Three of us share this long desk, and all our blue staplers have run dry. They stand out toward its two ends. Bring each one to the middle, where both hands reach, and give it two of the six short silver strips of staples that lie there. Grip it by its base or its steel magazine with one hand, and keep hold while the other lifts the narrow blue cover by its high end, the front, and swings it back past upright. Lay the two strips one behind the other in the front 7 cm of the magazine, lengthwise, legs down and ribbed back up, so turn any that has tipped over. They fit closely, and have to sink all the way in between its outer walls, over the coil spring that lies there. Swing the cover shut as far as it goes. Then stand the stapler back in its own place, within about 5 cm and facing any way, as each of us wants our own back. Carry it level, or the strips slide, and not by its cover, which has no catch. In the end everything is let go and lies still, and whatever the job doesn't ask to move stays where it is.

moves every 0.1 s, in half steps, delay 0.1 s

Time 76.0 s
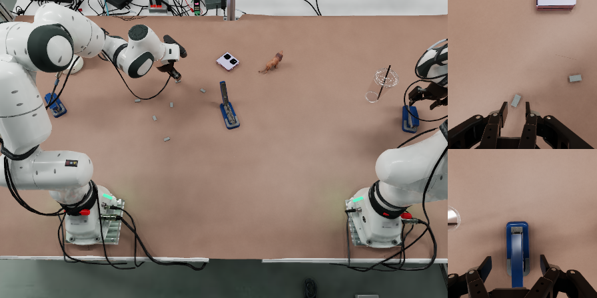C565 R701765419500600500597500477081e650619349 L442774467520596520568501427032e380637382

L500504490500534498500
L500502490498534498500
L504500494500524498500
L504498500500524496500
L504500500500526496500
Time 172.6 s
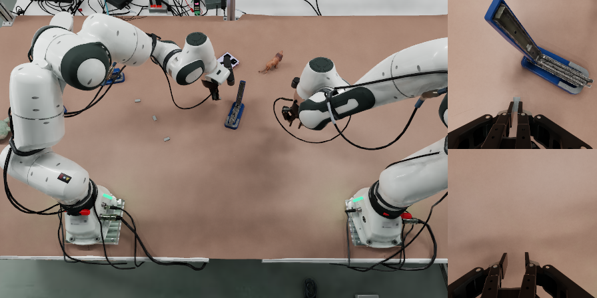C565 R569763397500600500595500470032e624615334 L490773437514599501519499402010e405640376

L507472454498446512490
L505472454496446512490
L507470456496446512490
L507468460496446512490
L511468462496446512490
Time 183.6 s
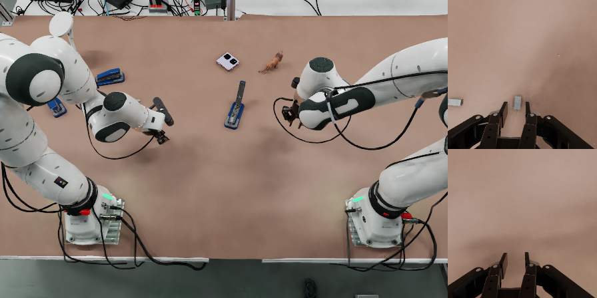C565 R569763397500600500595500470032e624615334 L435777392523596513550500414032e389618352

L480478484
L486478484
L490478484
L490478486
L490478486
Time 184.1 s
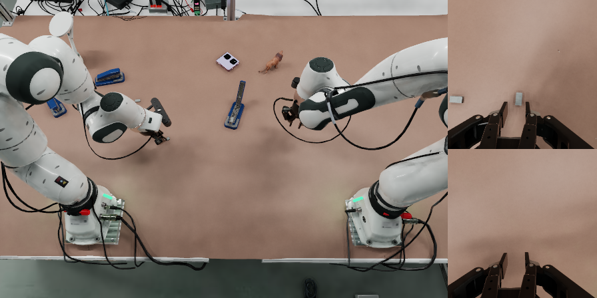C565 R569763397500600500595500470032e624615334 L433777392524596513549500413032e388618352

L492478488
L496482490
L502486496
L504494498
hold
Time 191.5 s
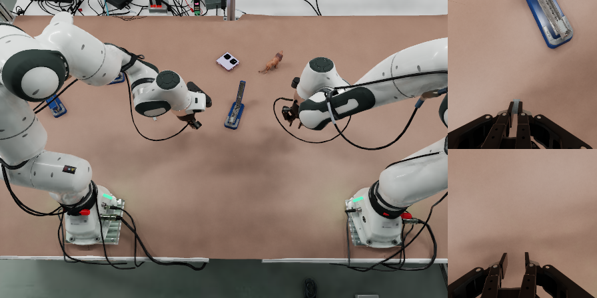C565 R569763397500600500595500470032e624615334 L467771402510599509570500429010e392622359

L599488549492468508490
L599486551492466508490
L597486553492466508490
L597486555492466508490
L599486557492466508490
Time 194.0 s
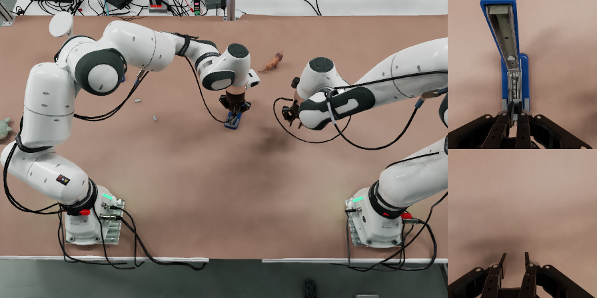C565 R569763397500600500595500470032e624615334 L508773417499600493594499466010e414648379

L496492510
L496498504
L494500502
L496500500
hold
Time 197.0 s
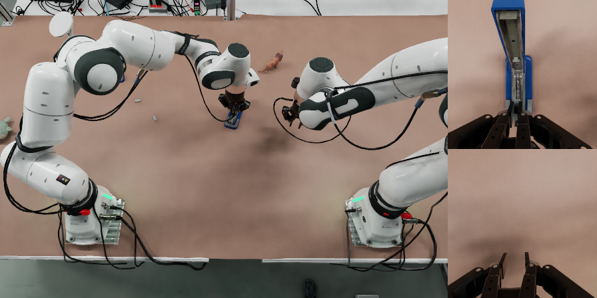C565 R569763397500600500595500470032e624615334 L507773418497600494594501467010e413648379

L506510506
L504510506
L504508504
L504506502
L506504502
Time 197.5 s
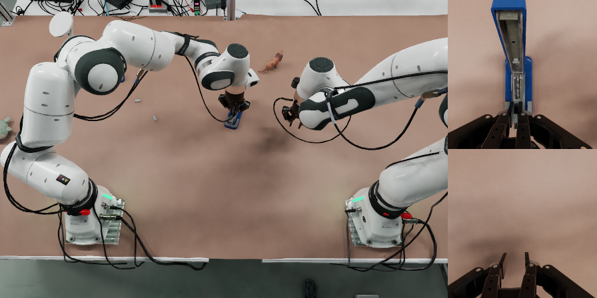C565 R569763397500600500595500470032e624615334 L507774418498600495594500467010e413648379

L506504502
L506504502
L506496502
L504490502
L504492500
L502492500
L502492500
L502492502
L502492502
L500492502
L500494500
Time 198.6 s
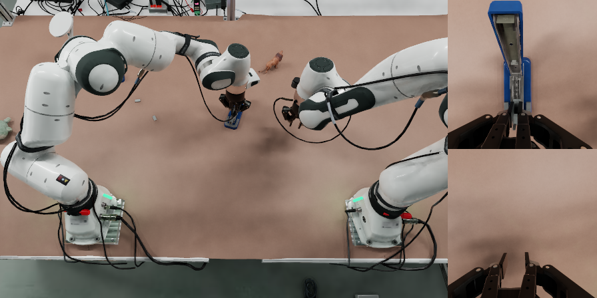C565 R569763397500600500595500470032e624615334 L508773419499600495594500467010e414649379

L498496498
L496496496
L496496496
L496496496
L498496496
L498496496
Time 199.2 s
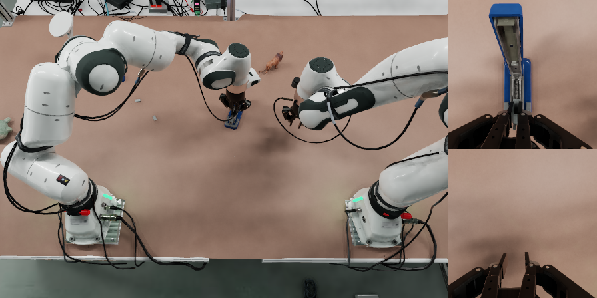C565 R569763397500600500595500470032e624615334 L508773419498600495594500467010e414649379

L500496498
L500496498
L500496498
L500498496
L500498498
hold
hold
hold
hold
L498498498
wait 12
L496502500
hold
L498502502
L500504502
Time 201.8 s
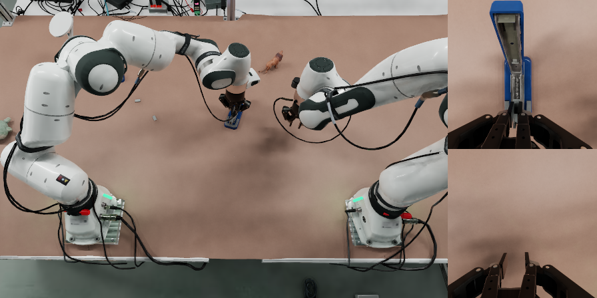C565 R569763397500600500595501470032e624615334 L508773418498600494594500467010e414648379

L502504502
L502506500
L502506502
L502508502
L504508502
L504508504
L504506504
L506506504
L506506504
L506506504
L506506504
L504506504
L504506504
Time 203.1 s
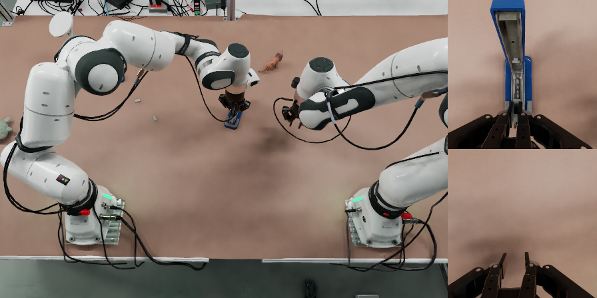C565 R569763397500600500595501470032e624615334 L508773418498600494594500467010e413648379

L502508502
L502506502
L502504502
L500504502
hold
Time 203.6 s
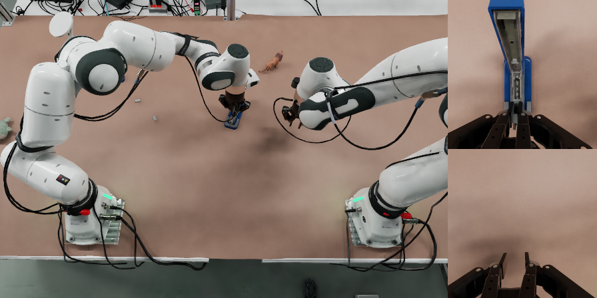C565 R569763397500600500595501470032e624615334 L508774418498600494594500467010e414649379

hold
L502498504
L502498504
L502498504
L502498504
L502498504
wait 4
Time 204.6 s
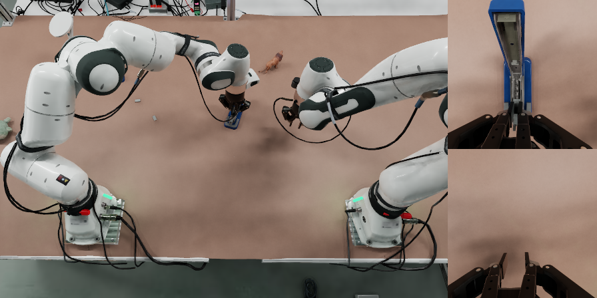C565 R569763397500600500595501470032e624615334 L508774418499600494594500467010e414649379

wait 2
L498500498500500502514
L498500498500500502514
L498498498500500502514
L498496498500500500506
L498484500500498500508
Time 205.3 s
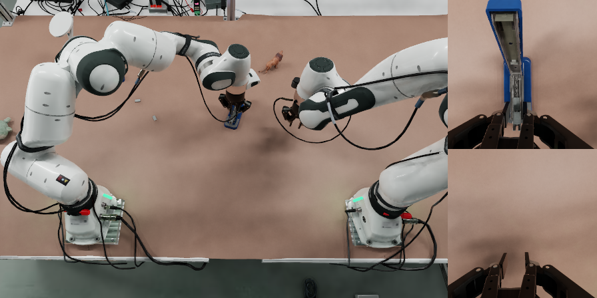C565 R569763397500600500595501470032e624615334 L508774418498600495594500466024e414649379

L498474500500498500508
L492464484502498500508
L486458466506498498500
L477452450508498498500
L469452440510498498500
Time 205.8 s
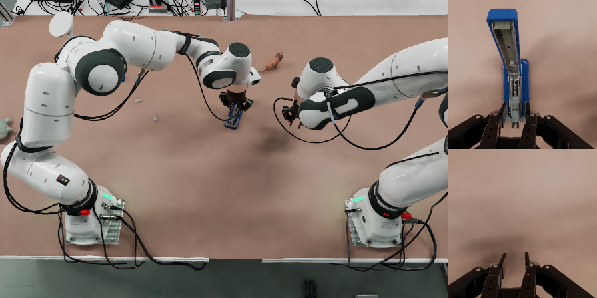C565 R569763397500600500595501470032e624615334 L509771418499600496594500466032e414647378

L469462450508496498500
L472474466506496498500
L476484480504496500500
L480492486
L484496490
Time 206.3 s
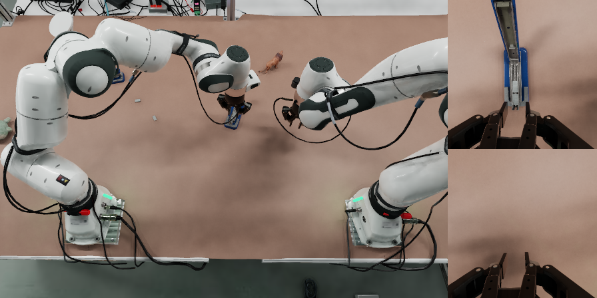C565 R569763397500600500595501470032e624615334 L507766412499600499594501465032e411641374

L484496490
L486494492
L488492494
L492492496
L496494498
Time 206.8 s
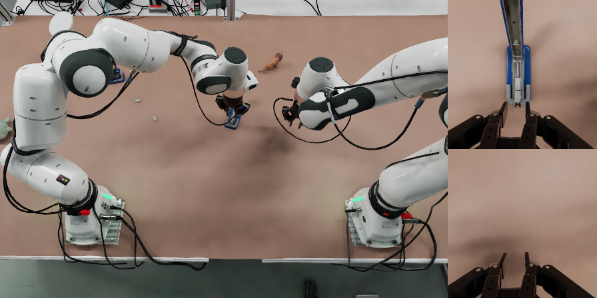C565 R569763397500600500595501470032e624615334 L505766411499600500594501467032e411640373

hold
L504502500
L504504500
L504504500
L504504500
L504504500
L504504500
L504504500
L504504500
L504504500
L504504500
L504504502
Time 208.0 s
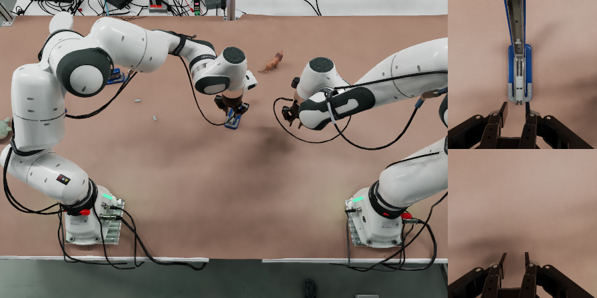C565 R569763397500600500595501470032e624615334 L505765411499600500594501467032e410639372

L504502502
L504500502
L504498504
L504498504
L504498504
hold
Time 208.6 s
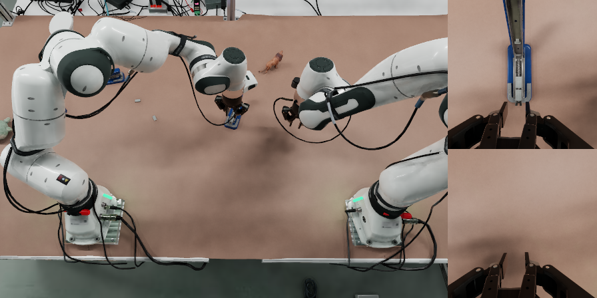C565 R569763397500600500595501470032e624615334 L505766411499600500594501467032e410639373

hold
hold
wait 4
L470498510
L442496523
L424494531
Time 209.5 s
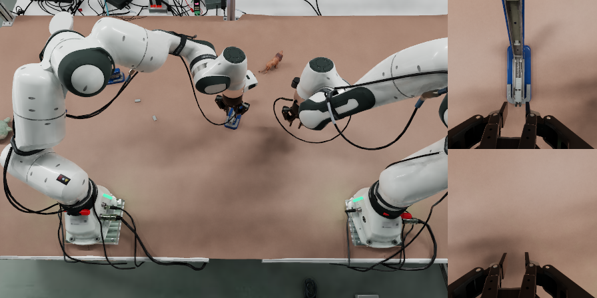C565 R569763397500600500595501470032e624615334 L505766412500600500595500468032e409639373

L404492535
L396486533
L396484527
R472496506500502500468 L396482523
R442492515500502500468 L396480519
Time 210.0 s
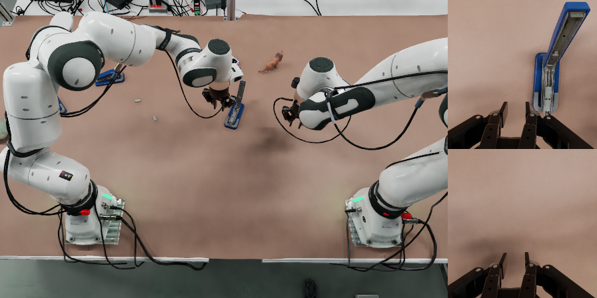C565 R569763397500600500595500470032e624615334 L491767421498600500595502469032e403636374

R418490519500502500468 L398480517
R398492521496500500484 L398480517
R392500522494500498500 L398480517
R392506524492500498500 L400482515
R390510528490502498500 L400482515
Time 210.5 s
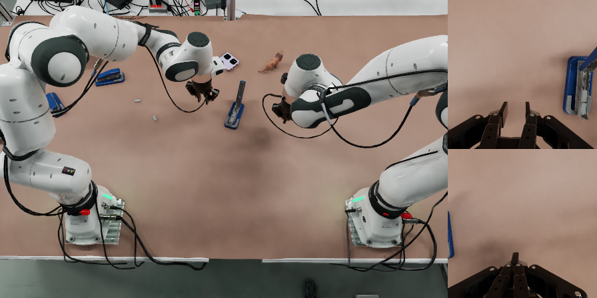C565 R556758400499600504595502470000e622616336 L474766429497600500595502468032e395632373

R390510528490502498500 L400482515
R392510528492502498500 L404482515
R394510528492502498500 L400480505500496494540
R398510525492502498500 L398478495500490494540
R400510527492502498500 L394476486500486496540
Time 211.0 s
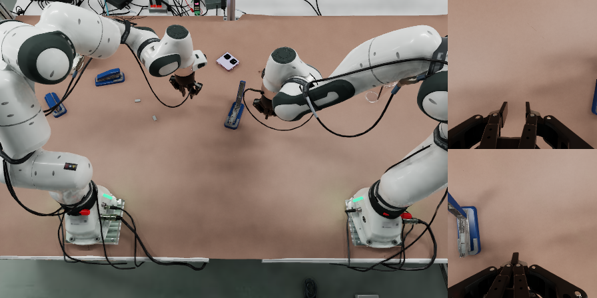C565 R538756403499600503595502469000e616620346 L457765435498600500595502469039e388628371

R422512523494500498500 L414478481502488496535
R422514525494500498500 L414476481502488498522
R420514527494502496500 L410476481502486498510
R412510529494502496500 L400476483502484496500
R426512525494502496500 L416478485502486496500
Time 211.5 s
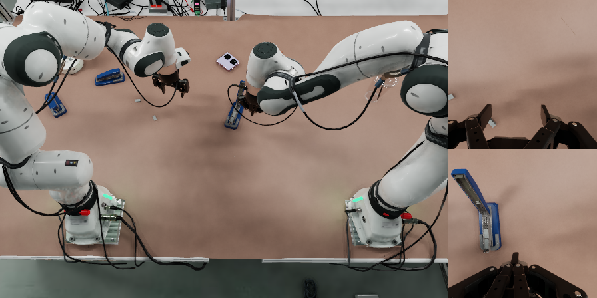C565 R524754406499600502595502468000e611624352 L442764435498600499597501477080e383624365

R447504547494502496500 L410478485504486496500
R469496570496502496500 L408478485504486498500
R479484590 L398478487504484498500
R485490576 L414480489504486498500
R485488576496498498500 L410478489504486498500
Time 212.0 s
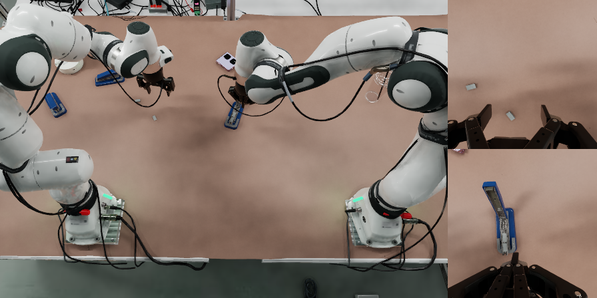C565 R517750414499600502594502466000e607628357 L428762435498600498599501486080e380620359

R485488580494496498500 L406478489504484498500
R485484590494496498500 L396478491506482498500
R487494576494496498500 L412480491506486498500
R493502578494496498500 L408480491506486498500
R499510578492496498500 L406480489506484496500
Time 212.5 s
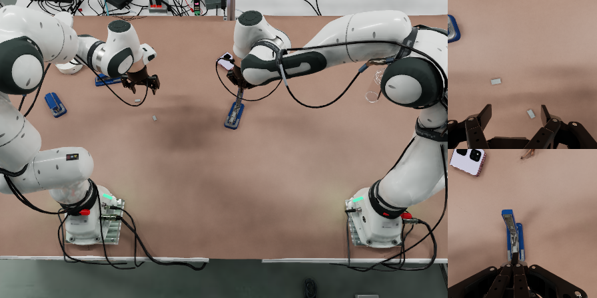C565 R515743427499600503594502465000e606631361 L413761435498600497600502496080e378618355

R505510586492496496500 L396480491506482496500
R503514572494496498500 L414482491506486498500
R507518574494496498500 L410482491506486498500
R511522574494496498500 L410482491506484498500
R517522582494496498500 L400484491506482498500
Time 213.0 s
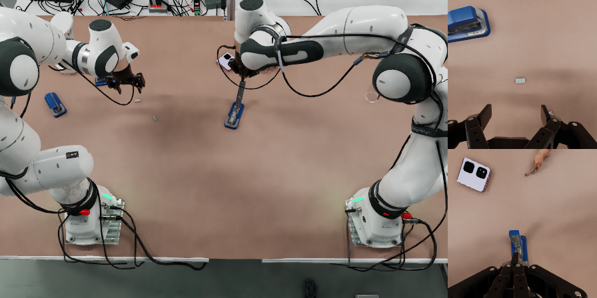C565 R517742439499600502594502465000e606635366 L398760436499600497600502505080e376616351

R515522570494496498500 L416484491508486498500
R515530566494496498500 L414484489508484498500
R513538564494494498500 L412486489508484498500
R515544566494494498500 L402484489506482498500
R511540556496494498500 L420484489506486498500
